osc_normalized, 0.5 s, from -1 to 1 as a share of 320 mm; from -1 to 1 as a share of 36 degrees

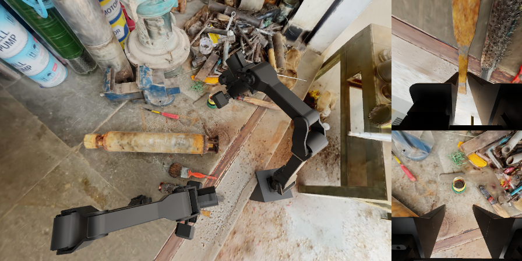R 406 -126 168, 31 15 -94, 43 -90 0, 54. L -43 94 77, -28 -13 -95, 91 -37 -22, 14. Camera 37 90 766, 35 -8 -93, -15 -99 3

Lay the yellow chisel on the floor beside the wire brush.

[0.000, 0.000, 0.000, 0.000, 0.000, 0.000, -0.29, 0.002, 0.000, -0.172, 0.000, 0.000, 0.000, 1.00]
